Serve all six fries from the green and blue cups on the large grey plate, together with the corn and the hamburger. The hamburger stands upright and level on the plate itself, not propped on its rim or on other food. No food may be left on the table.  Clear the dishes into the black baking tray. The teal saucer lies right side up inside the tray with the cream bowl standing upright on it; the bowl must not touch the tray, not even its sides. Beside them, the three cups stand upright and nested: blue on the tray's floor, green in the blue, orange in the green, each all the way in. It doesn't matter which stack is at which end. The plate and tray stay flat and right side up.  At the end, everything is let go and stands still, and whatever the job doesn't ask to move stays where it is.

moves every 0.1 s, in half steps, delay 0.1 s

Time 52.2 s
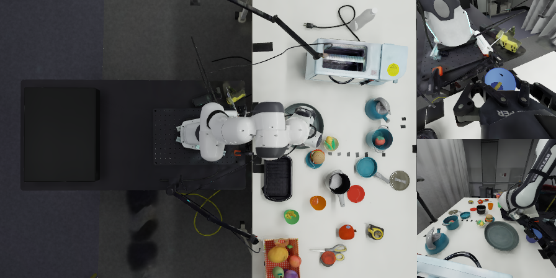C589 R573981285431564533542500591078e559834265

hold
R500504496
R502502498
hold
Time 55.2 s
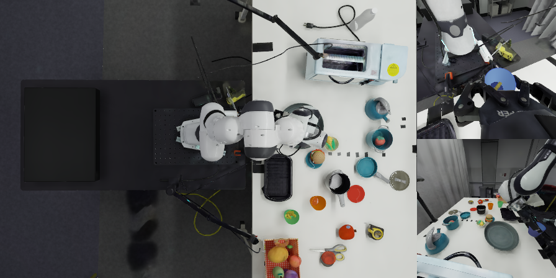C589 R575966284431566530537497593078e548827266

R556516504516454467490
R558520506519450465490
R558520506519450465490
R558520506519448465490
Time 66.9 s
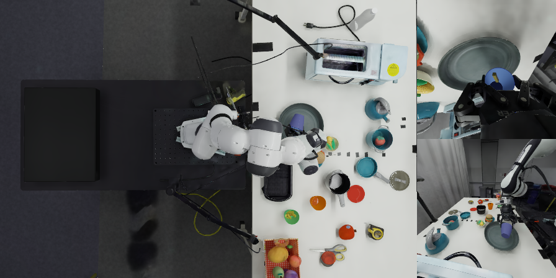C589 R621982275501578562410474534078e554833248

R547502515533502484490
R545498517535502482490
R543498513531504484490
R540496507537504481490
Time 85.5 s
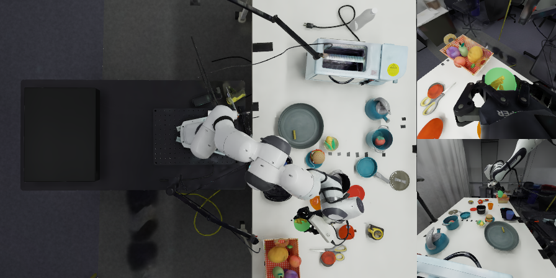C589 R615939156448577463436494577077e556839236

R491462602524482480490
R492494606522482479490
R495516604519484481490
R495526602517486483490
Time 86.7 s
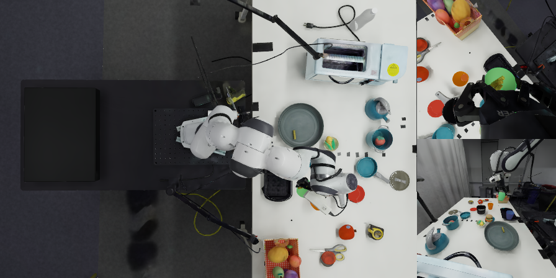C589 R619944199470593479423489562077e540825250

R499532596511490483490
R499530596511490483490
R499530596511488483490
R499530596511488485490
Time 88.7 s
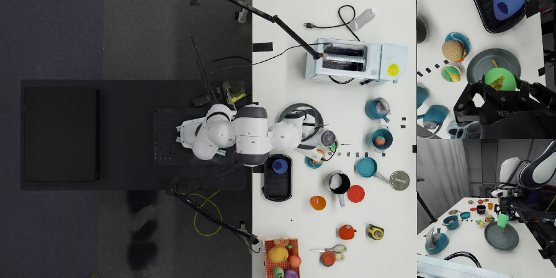C589 R627968269498599510409494541077e542824260

R509544593519490483490
R510544589523490482490
R506536563517494485490
R503536544525496482490
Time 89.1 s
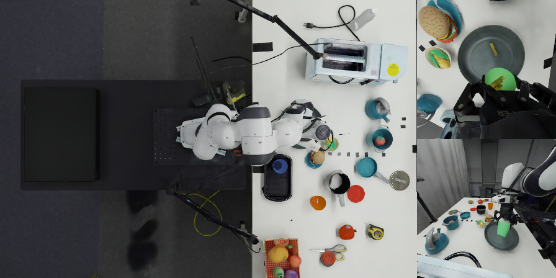C589 R628973283504598520407496536077e546826259

R504538532534496478490
R503530518529498482490
R502532502533498482490
R502530498537500481490
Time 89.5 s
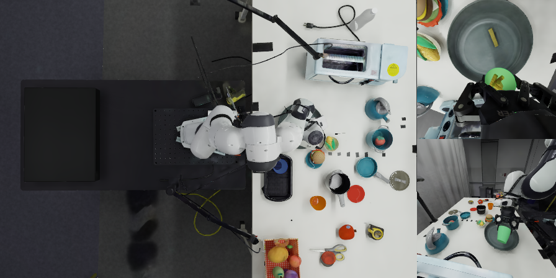C589 R628978288510593535406497535077e550831250

R502530496546500477490
R502528494548502475490
R506522496540502479490
R510512503542502479490
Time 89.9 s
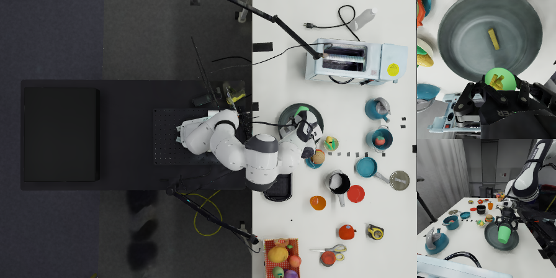C589 R627982285517583554406497534077e550839230

R512504507546502477490
R516492507550502476490
R518482503554504474490
R520476499558502472490
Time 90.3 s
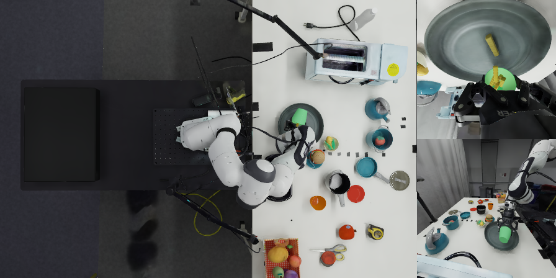C589 R625984285522568570406496534077e545854209

R520470497560502470490
R522472498544502475490
R520480499527502482490
R516486503513500487490
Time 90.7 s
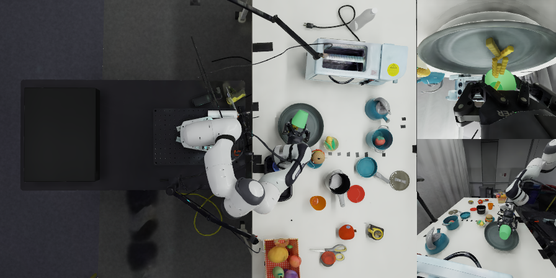C589 R626982284530547583407497536077e536867196

R512490507505496492490
R508490507498494494490
R506490500496496494490
R504492500
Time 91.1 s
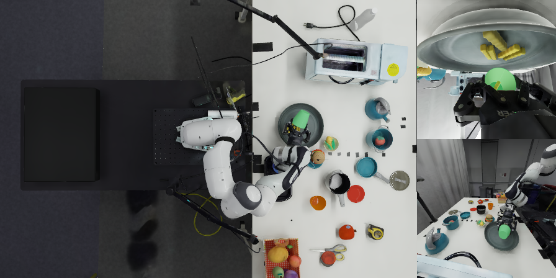C589 R627982285531544584406499535077e534872193

R502494500
R502496498
hold
hold
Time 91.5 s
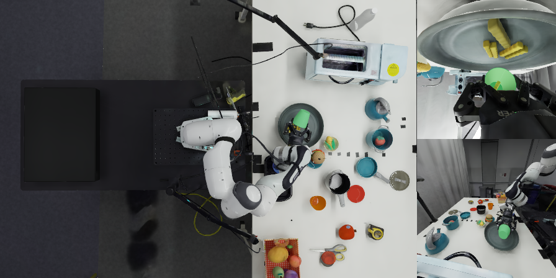C589 R628981285530544584406501534077e534872193

hold
hold
hold
hold
R496500502
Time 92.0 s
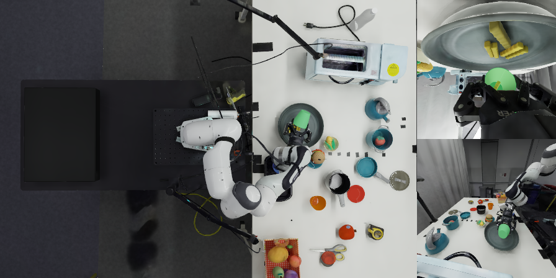C589 R628981284531545584406500535077e534872193

R496500504
R496500504
R496500504
hold
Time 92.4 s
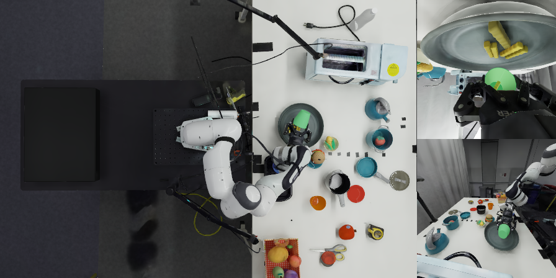C589 R628981285531545584406500535077e534872193

hold
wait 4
R503486508510498497490
R507470519521498493490
R522448558519498493490
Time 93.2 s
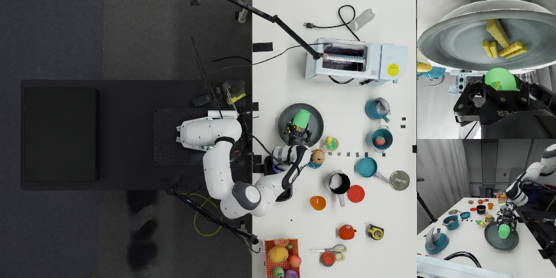C589 R628980286531543585406500534077e534873193

R537432593514500495490
R517468541510500497490
R490516475
R495514490
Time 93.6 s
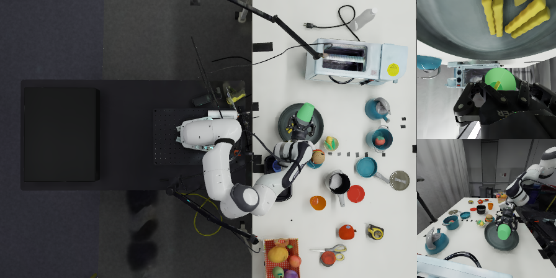C589 R631973293532537587406501534077e533876191

R514486533
R503496510
R484526467
R480540450
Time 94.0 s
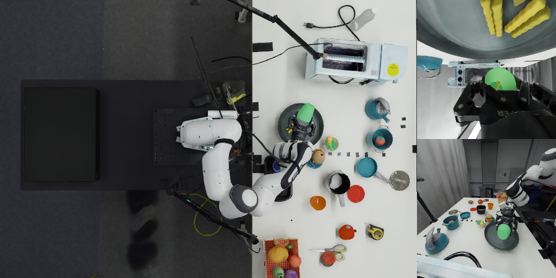C589 R631972293533536587406500535077e532878191

R481536453
R488518471
R493510487500494498490
R496508498498494498490
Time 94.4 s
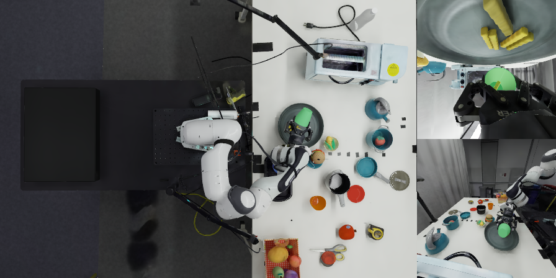C589 R629976287534535587407499537077e530878190

R496506500496494500490
R498506502496496500490
R498506502
R498504502
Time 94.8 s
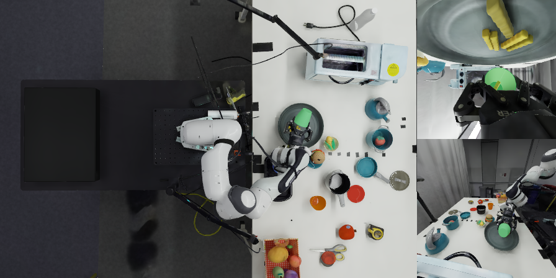C589 R629977287533536588406500535077e530877190

hold
hold
hold
hold
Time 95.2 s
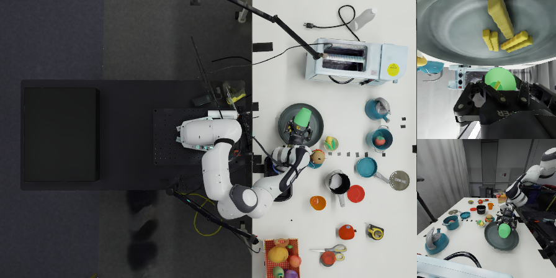C589 R628977287532537587406501534077e531876191

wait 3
R498492500509494511490
R496484498517488521490
R522448560513488521490
R549416622505492516490
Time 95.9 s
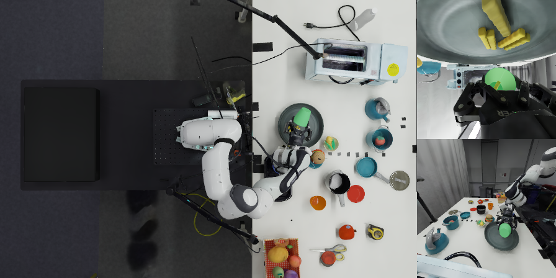C589 R628975288527532591405493531077e533875192

R522466556499494510490
R483532461495496508490
R493520479493502508490
R523468542498504504490
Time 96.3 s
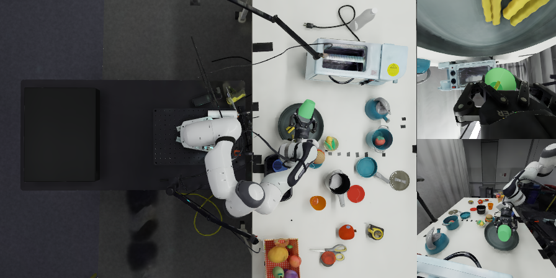C589 R630972293523534591404489528077e539872195

R503486508
R476532446
R468554421
R473546426
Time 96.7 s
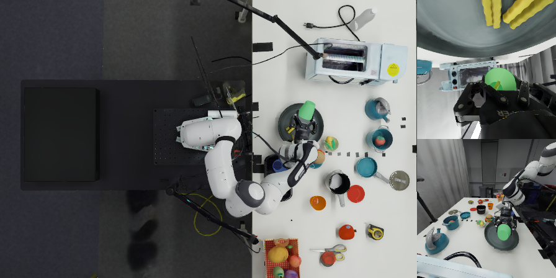C589 R629973292522535591404489527077e537872195

R485518459
R495502490
R498498504
R499498508
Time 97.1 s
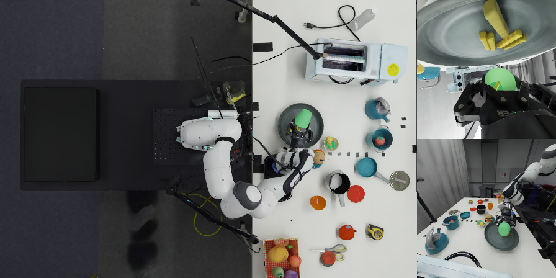C589 R628975286524534591405489529077e534872193

R500498506
R502498506
R504498506
R504498504
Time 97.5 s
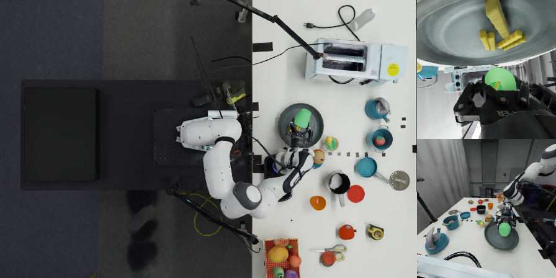C589 R627976286522534591404490527077e534872193

R504498502
R504500498
R504500496
R504500494
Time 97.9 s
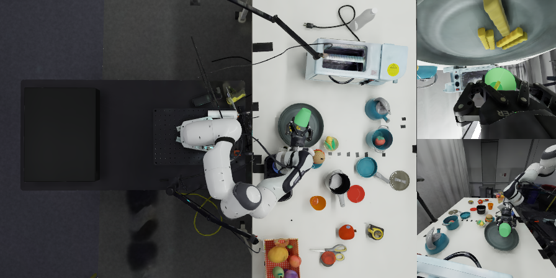C589 R627975287522534592404489527077e534873193

R504500494
R502500496
hold
hold
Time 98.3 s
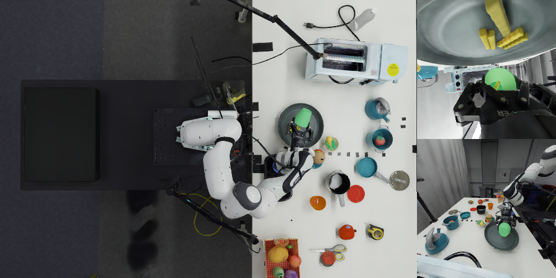C589 R628975287523534591404489528077e534873193

hold
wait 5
R532404589503508486490
R566306675506516474490
R525404576506514476490
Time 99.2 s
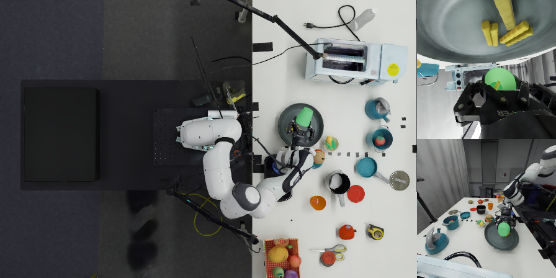C589 R633966294528531591405495532077e533875192

R458554437503506486490
R476526474504504498490
R522414582506504498490
R504462530506500494490
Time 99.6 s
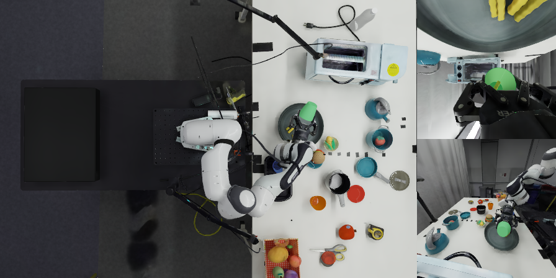C589 R633962295535528589407499536077e530878190

R457586429
R475546484496496504490
R522430586
R502472530
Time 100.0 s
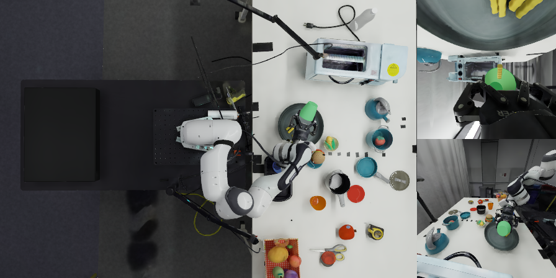C589 R634961295535528589407500537077e528880189

R455590427498494502490
R438644383496496506490
R448622386
R470552440
